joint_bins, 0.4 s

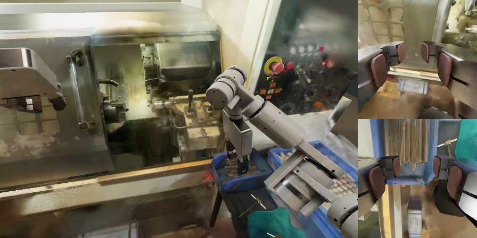R joints 165 -101 39 62 42 -126 -50, 555 -265 163, 5 -23 -97, -98 -18 0, 78. L joints -43 61 148 101 -92 -138 95, 506 408 505, 63 30 -72, 35 -93 -8, 44. Torso joints 314. Base. Camera 58 1 797, 80 0 -60, 0 -100 0

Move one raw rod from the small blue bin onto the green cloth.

128 124 132 118 118 132 120 197 128 128 128 128 128 128 128 108 128 128 128 128
